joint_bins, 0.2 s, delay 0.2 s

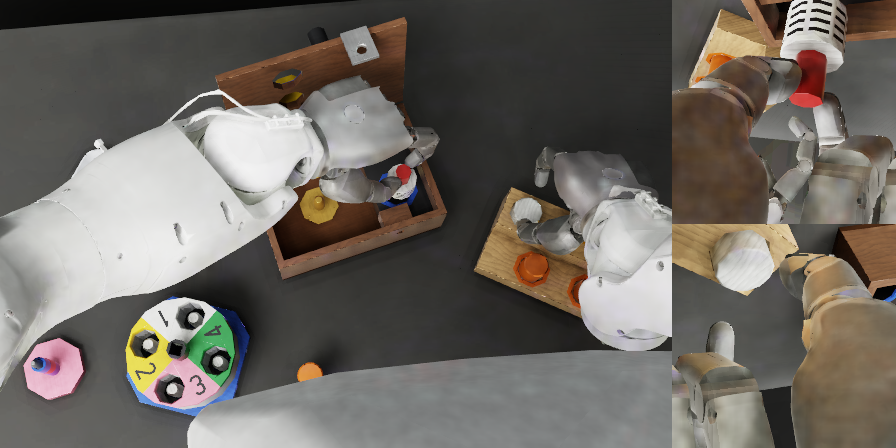R joints 107 -32 -65 99 -53 -44 -38, 424 -209 85, 9 15 -98, -86 51 0, 43, tips -51 -71 198, -48 -121 197, -22 -77 97, -3 -81 92, 17 -86 82. L joints 89 -16 -32 62 -95 -20 13, 465 -63 119, -5 -34 -94, 70 -68 21, 15, tips -40 89 191, -39 111 191, -17 81 98, 1 83 91, 21 85 83. Camera 196 38 899, 27 -3 -96, -10 -99 0

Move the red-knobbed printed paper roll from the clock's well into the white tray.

128 128 128 128 128 128 128 121 128 128 128 128 128 128 128 128 128 128 128 128 128 128 128 138 93 119 165 119 123 114 0 128 128 128 128 128 128 128 128 128 128 128 128 128 128 128
